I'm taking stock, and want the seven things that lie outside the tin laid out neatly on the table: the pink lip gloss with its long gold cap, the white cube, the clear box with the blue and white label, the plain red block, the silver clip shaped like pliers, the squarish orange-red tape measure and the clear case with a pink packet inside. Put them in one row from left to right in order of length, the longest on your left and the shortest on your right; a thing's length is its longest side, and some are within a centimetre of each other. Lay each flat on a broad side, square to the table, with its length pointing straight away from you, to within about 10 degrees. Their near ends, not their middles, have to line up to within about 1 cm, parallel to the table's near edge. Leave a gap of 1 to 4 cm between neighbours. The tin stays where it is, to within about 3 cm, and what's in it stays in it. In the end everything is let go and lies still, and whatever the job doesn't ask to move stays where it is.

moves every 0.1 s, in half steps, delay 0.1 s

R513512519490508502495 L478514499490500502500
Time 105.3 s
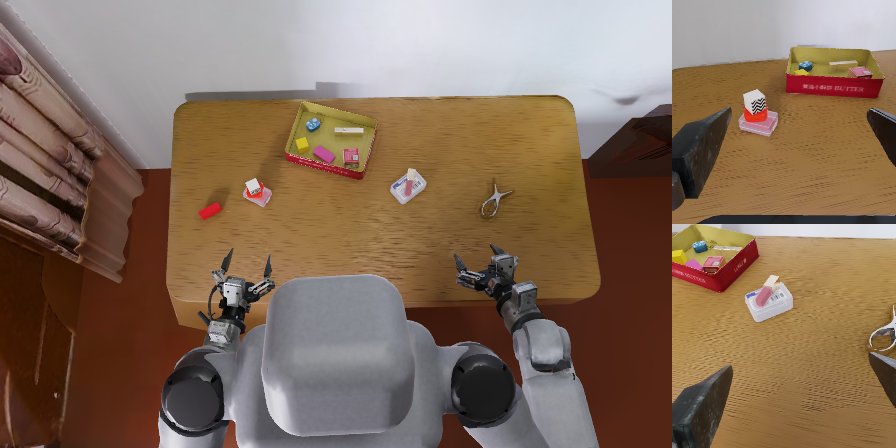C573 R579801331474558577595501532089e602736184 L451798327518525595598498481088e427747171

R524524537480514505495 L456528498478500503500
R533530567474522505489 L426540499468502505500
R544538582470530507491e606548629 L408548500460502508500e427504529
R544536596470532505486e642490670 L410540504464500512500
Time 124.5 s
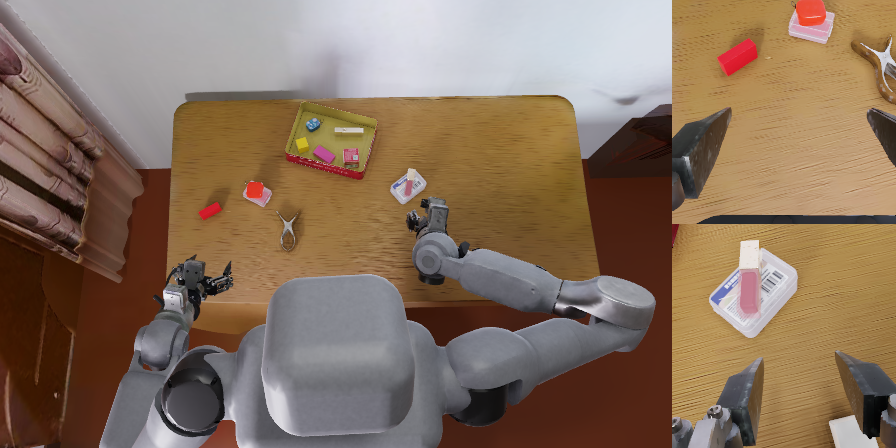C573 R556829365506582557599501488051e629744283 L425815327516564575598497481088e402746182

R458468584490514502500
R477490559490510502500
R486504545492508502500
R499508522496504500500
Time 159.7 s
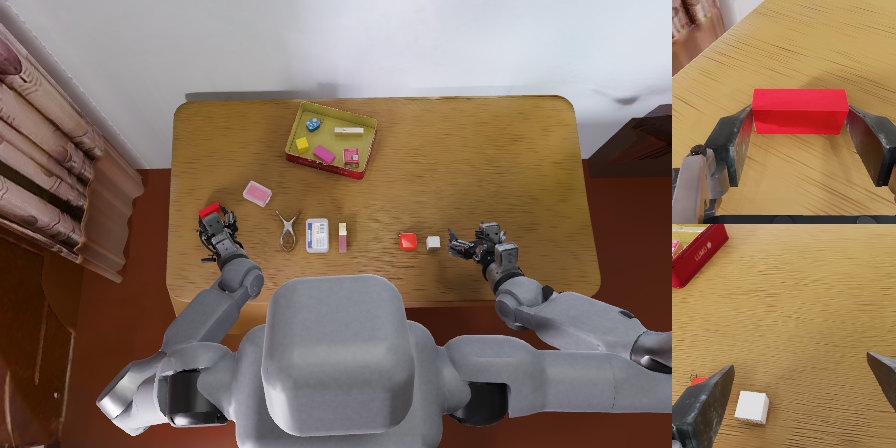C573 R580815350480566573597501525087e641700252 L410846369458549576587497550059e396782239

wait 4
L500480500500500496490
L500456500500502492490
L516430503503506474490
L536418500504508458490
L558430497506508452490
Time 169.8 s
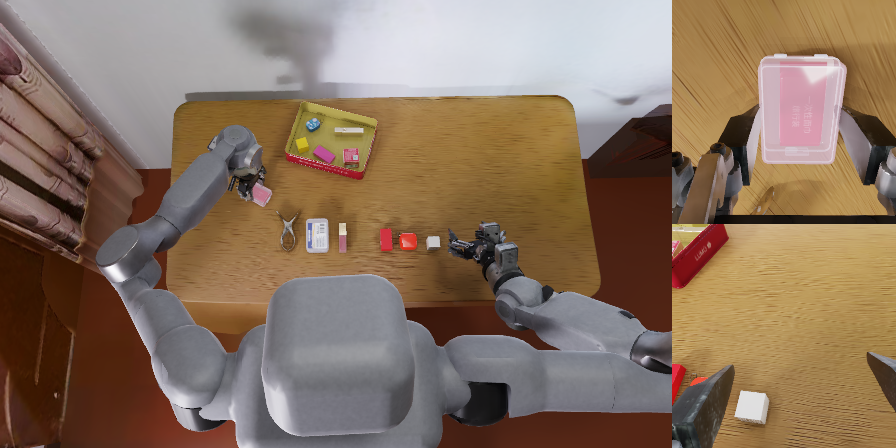C573 R580815350480566573597501525087e641700252 L442849383501600503546497589049e397755305

L536442488500516500490
L571440477500528498490
L604462461500538498490
L616482453502542500490
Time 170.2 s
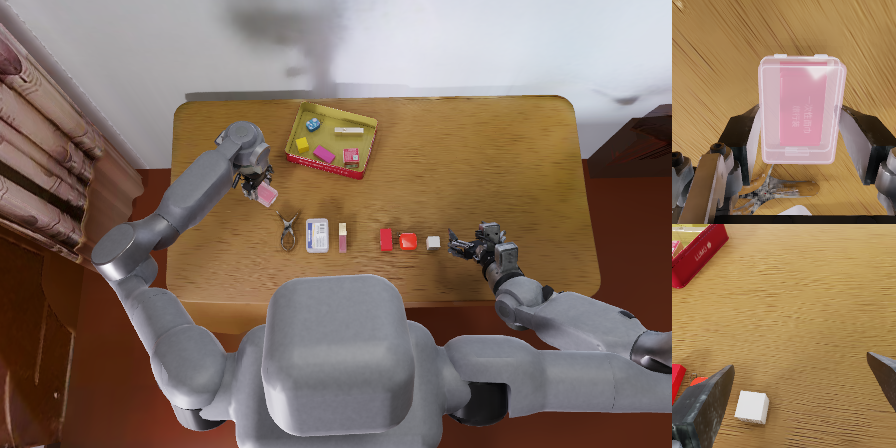C573 R580815350480566573597501525087e641700252 L450839379501600502558498582049e397753307

L622492447500546500490
L620494445500546498490e537494532
L618496447500544500490e544490538
L616496449500544500490
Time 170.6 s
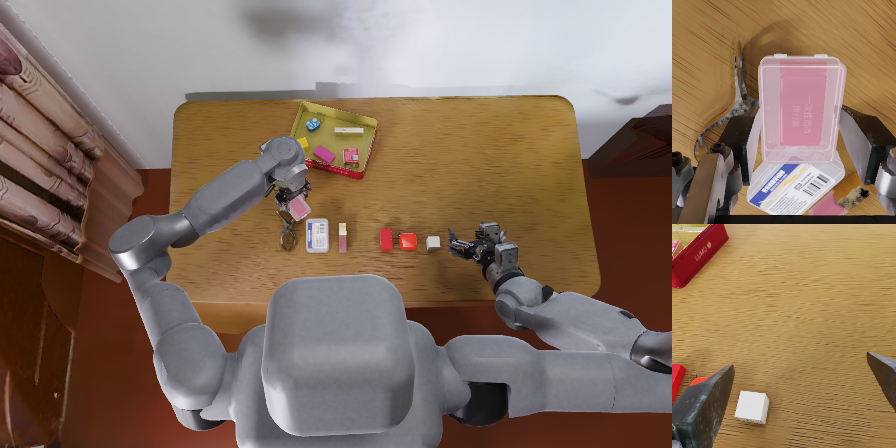C573 R580815350480566573597501525087e641700252 L474837369502600502580497560049e404754312

L618496449500544500490
L614496449500542500490
L614498449500542500490e572482543
L612502451500542500490e576474545
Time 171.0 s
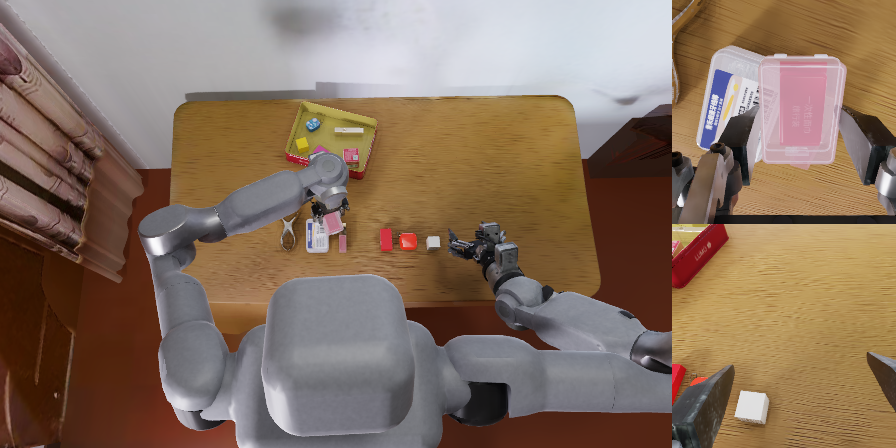C573 R580815350480566573597501525087e641700252 L499837358503600501595497532049e417755319

L586516462502536502490
L567530471502528502490
L537540482500518502490
L520542489498510500490e524492509
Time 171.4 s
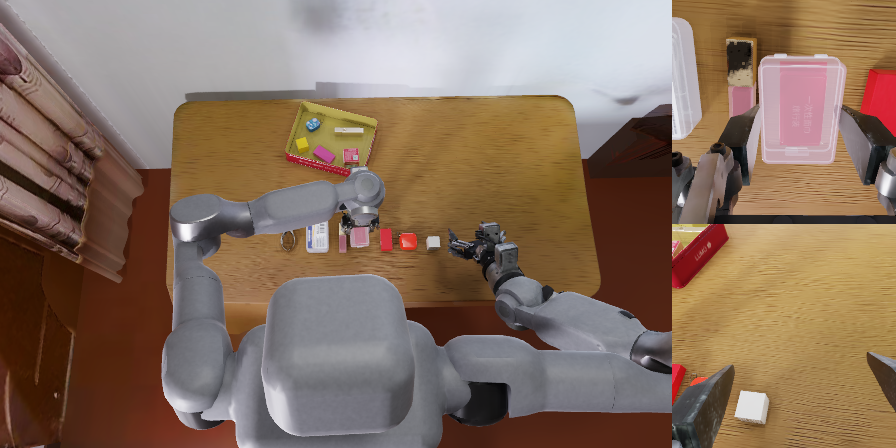C573 R580815350480566573597501525087e641700252 L517840350503600501600496509049e429753324

L502538498e512486509
L494528504
L498520504
L500516502
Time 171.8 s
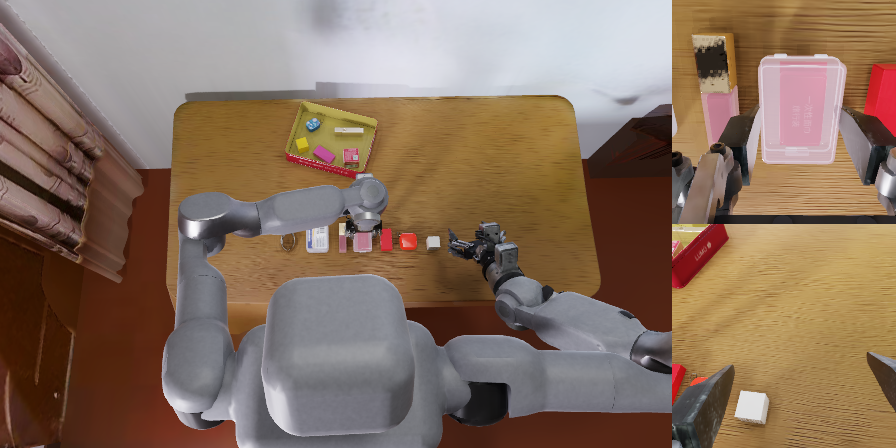C573 R580815350480566573597501525087e641700252 L518847350503600500600496506049e432752325

L500510498
hold
hold
hold
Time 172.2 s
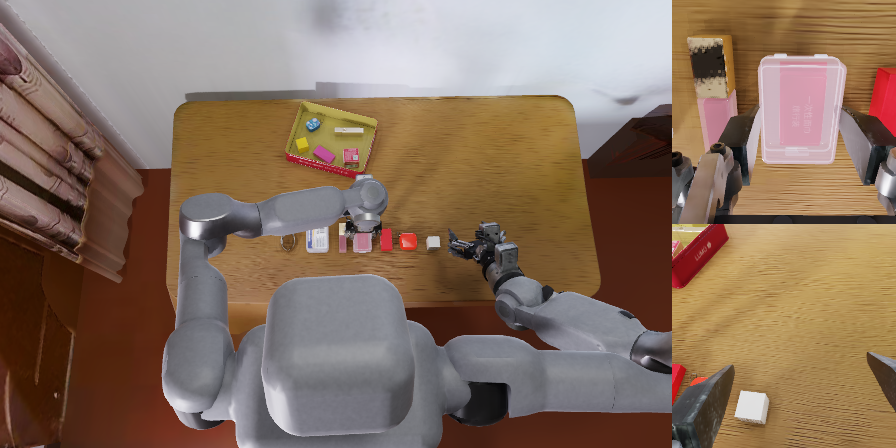C573 R580815350480566573597501525087e641700252 L518849350503600500600497506049e432753325

L500500500500502502514
L500498500500502502514
L500498502500500500512
hold
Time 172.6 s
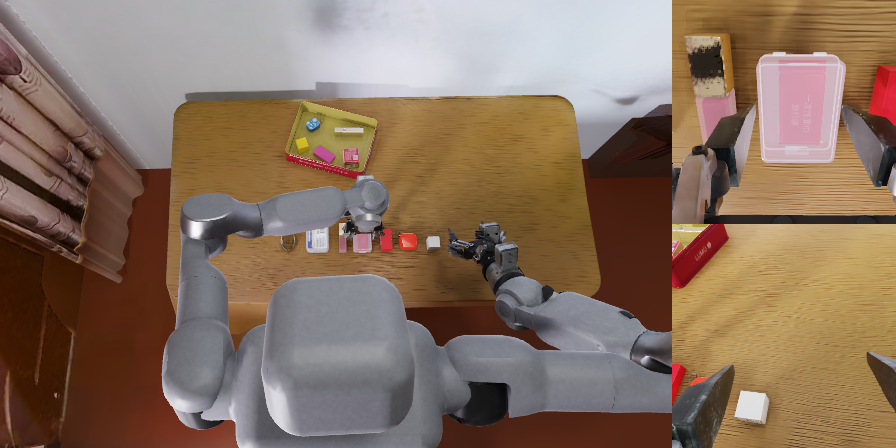C573 R580815350480566573597501525087e641700252 L518849349503600500600497505060e433753325

hold
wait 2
L500474502502500500500
L498452500
L472432499516504497500
